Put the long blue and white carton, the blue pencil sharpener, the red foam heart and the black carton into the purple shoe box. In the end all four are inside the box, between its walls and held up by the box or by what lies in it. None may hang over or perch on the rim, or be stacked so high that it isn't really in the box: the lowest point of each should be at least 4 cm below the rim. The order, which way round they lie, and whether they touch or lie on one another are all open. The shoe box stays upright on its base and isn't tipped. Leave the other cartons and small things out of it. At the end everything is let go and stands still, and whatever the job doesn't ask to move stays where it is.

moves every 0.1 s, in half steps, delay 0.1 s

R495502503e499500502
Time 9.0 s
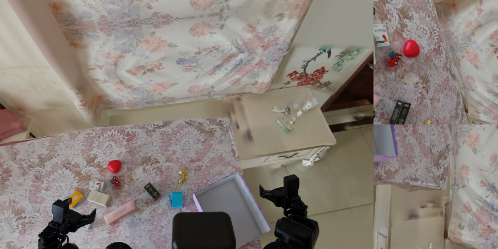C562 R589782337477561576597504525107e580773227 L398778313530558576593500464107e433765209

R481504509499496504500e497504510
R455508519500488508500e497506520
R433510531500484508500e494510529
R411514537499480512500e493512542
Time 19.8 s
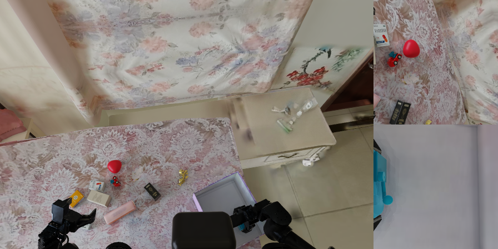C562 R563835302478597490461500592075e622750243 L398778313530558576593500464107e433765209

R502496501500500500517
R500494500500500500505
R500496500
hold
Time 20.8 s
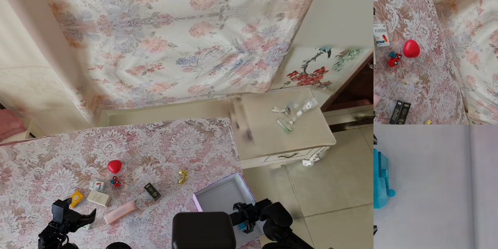C562 R562828304476597495466497594094e622750240 L398778313530558576593500464107e433765209

R488372507514532508500e479506434
R500386500513530506500e482500439
R505424495509520505500e487498457
R502468494503508503500e494498478
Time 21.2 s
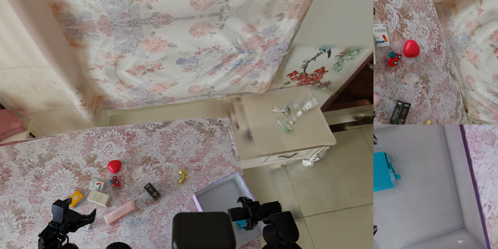C562 R560804306473596509485487598094e619751229 L398778313530558576593500464107e433765209

R501494496
hold
hold
hold
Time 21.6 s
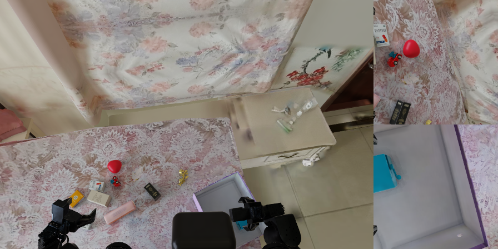C562 R560802305473596510488486598094e618751227 L398778313530558576593500464107e433765209

R498492516505510505500e493508496
R498470558513532520500e473524492
R510440605525562538500e447546489
R542416634532588548500e422562489
R574410631530602556500e402568494
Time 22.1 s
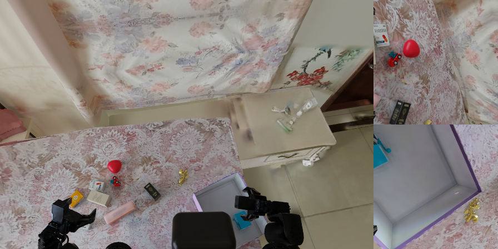C562 R562794320462587531523476594094e610757226 L398778313530558576593500464107e433765209

R602422605523608560500e392566501
R612444567515604558500e388558506
R604470531508590552500e394546508
R578492505503566542500e412532509
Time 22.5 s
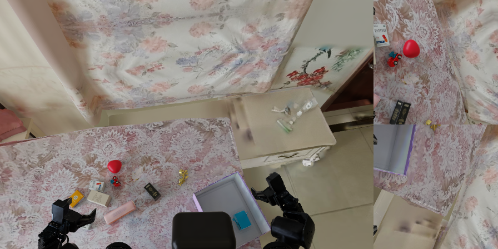C562 R579782337467567566582486555094e592768225 L398778313530558576593500464107e433765209

R547502496501540525500e444518507
R519500499501516511500e476506504
hold
hold
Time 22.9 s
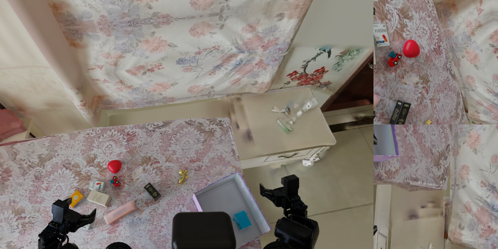C562 R589782338477561576597504526094e580773226 L398778313530558576593500464107e433765209

hold
hold
L497512512499498498500e499506510
L491544541496492493500e496520538
L492582583493488490500e492536575
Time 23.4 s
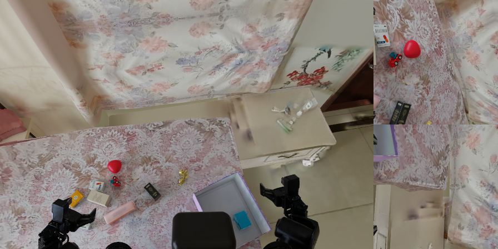C562 R589782338477561576597504526094e580773227 L397780314529558576594499466107e432766212

L506612620487490488500e488542609
L524626644479492492500e486540633
L541624652475496501500e487530644
L547604646475502510500e489516642
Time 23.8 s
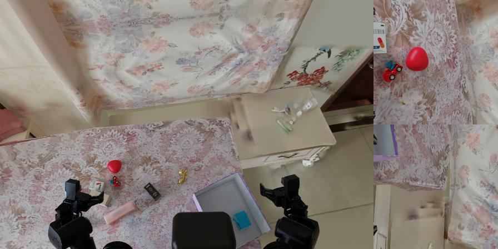C562 R589782338477561576597504526094e580773227 L397804337524567570597491476107e430773232

L540578625476504518500e491502628
L525550596480504519500e492494602
L515524558488504513500e494494565
L505506526496502507500e497496526
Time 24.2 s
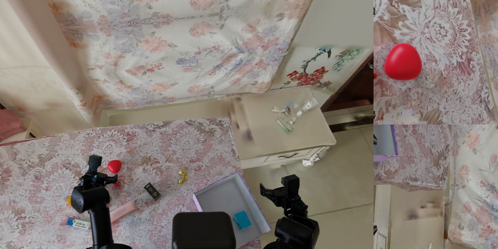C562 R589782338477561576597504526094e580773227 L403819358516580558597498475107e428774254

L500500506
hold
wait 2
L502508509
L504518516
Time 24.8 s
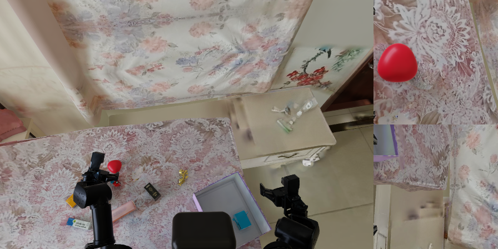C562 R589782338477561576597504526094e580773227 L403820360514581557597500475107e428774257

L507524519
L508524517
L507524519e489494509
L507524519e487494509
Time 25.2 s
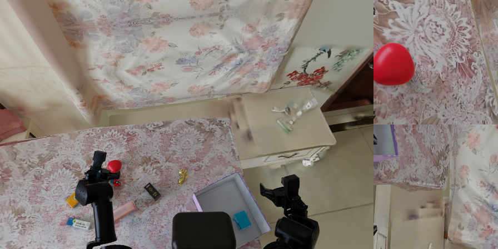C562 R589782338477561576597504526094e580773227 L404825364514581557597500475107e429774259

L501516511
L505514512
L504516514
L506518514
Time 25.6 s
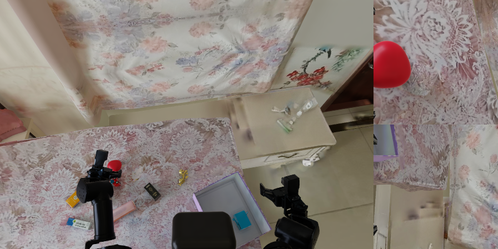C562 R589782338477561576597504526094e580773227 L404828366514581557597501475107e427773261

L507516512e490494507
L507514512e486494504
L500512508
L502512509
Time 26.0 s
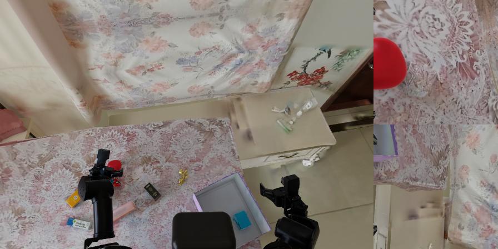C562 R589782338477561576597504526094e580773227 L405831369514581557597500475107e426772263

L502510509
L504510507
L506508508
L506508508e489496503
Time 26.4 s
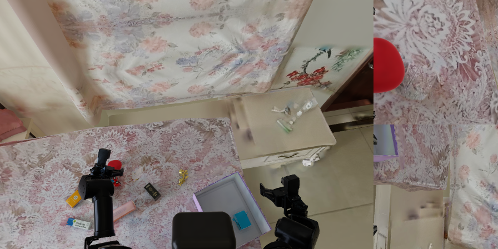C562 R589782338477561576597504526094e580773227 L405833370514581557597501475107e426772265

L504508507e487494503
L498506501
L501504502501500498460
L503504505501500498460
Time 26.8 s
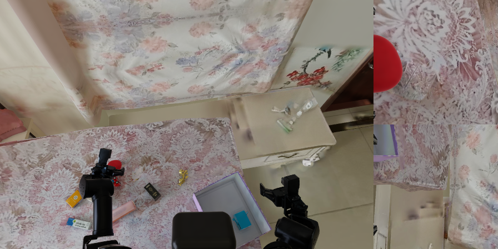C562 R589782338477561576597504526094e580773227 L406835371515581557597500475103e425771265

L501502504500500500460
L501502504500500500474
L501502502500500500485
L500500500500500500486
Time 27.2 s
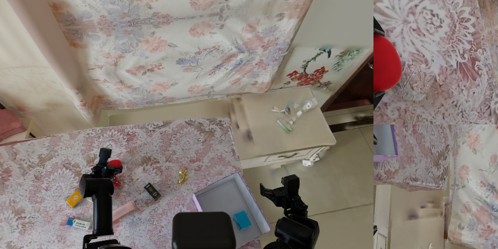C562 R589782338477561576597504526094e580773227 L406835372515581557597500475067e425771266

L502500501500500500486e487496494
L502490501500500500486e485496494
L499482498
L500486500
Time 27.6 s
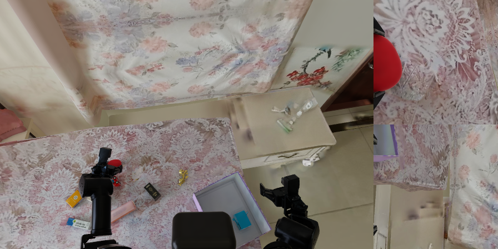C562 R589782338477561576597504526094e580773227 L406834372515581557597500475067e423770266

hold
hold
hold
L503474503501508502490e482494497
L515422504500528506490e441474494
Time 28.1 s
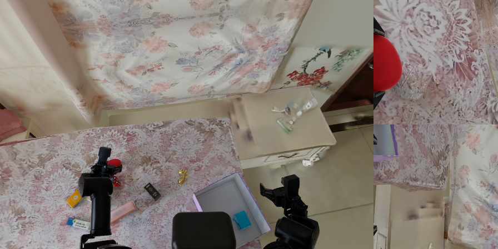C562 R589782338477561576597504526094e580773227 L406832372515581557597500474067e421769265

L533390495497542512490e410454494
L533414486495538511490e425456494
L522464489496520505490e468478497
L505494495
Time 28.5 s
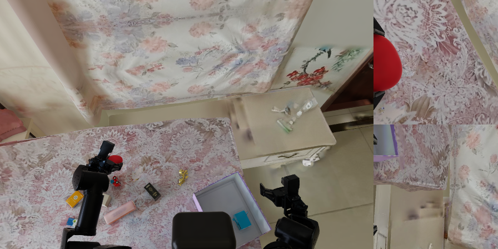C562 R589782338477561576597504526094e580773227 L412816370523583550588504453067e409763264

hold
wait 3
L517500505e503502503
L560500515501508496490e513504514
L625498527505518489490e526510526
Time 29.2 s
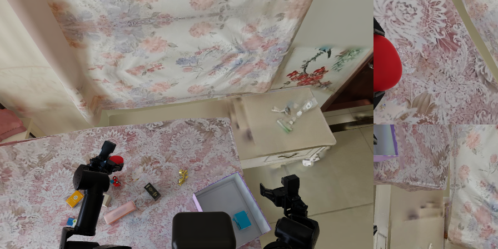C562 R589782338477561576597504526094e580773227 L414816370524584549587503451067e409763265

L688494532506528485490e539512538
L738484527507536483490e550512551
L776468515507542481490e558508560
L795452491507546481490e565504566
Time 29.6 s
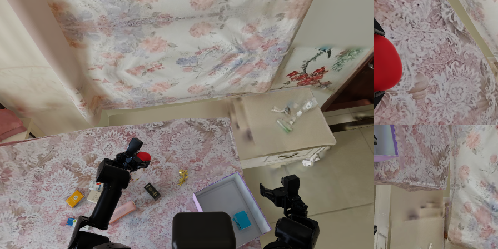C562 R589782338477561576597504526094e580773227 L454814375543578545576496435067e417765272

L803440462509552484490e571498567
L794434428510554486490e571492565
L771436399509554490490e570486563
L738442377510554494490e566480560
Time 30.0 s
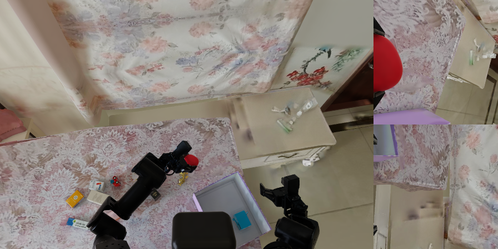C562 R589782338477561576597504526094e580773227 L513803364565570530548493413066e431764285

L697452366511552499490e562476555
L653464368510546503490e556476547
L611478384507538504490e546478536
L575486411507528504490e534482526
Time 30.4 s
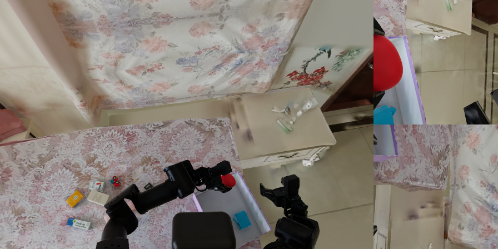C562 R589782338477561576597504526094e580773227 L550795338572568510516497401066e442761294

L540494447505516504490e520488516
L517496478504506501490e510494509
L505498497
hold
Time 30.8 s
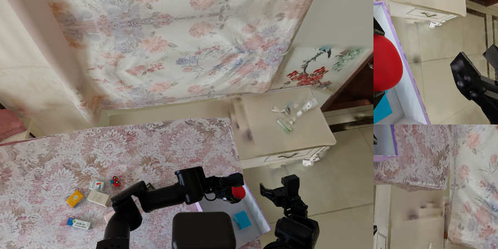C562 R589782338477561576597504526094e580773227 L558794328572569504506500400066e446759297

hold
hold
L504520499499500504490e506498502
L508576492497500510490e515502500
L507638481495502517490e524506496
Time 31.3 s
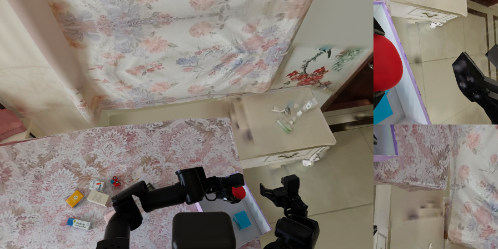C562 R589782338477561576597504526094e580773227 L559797328571570505506500400066e447759298

L493676473495502524490e529508493
L481666478499500525490e527506493
L479614486501500519490e519504497
L489546495502500509490e509500498
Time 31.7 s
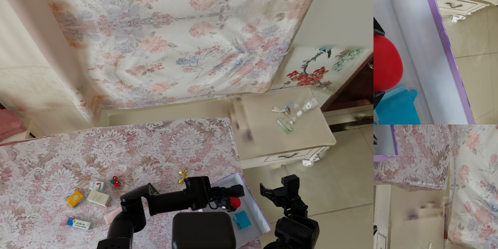C562 R589782338477561576597504526094e580773227 L557828324560580503506499400066e451760296

L498508501
L502498501
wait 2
L502502501
L502504501
L502508501
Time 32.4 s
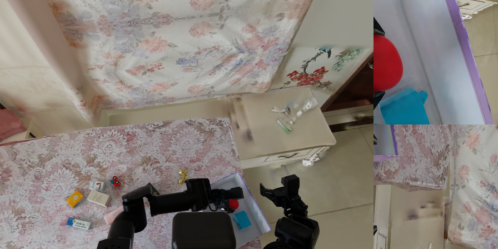C562 R589782338477561576597504526094e580773227 L556831324558581504506500400066e452760296

L501508498
L501508496
L501508498498502499490
L501510498
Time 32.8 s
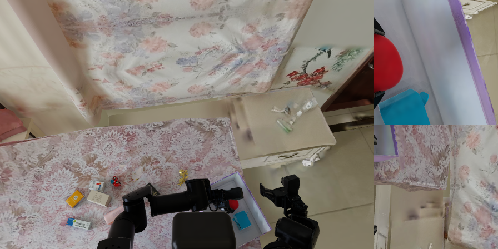C562 R589782338477561576597504526094e580773227 L556833324559581504506500400066e452760296

L500506500500500500528
L502500501500500500528
L502496501500500500521
L500492500500500500505
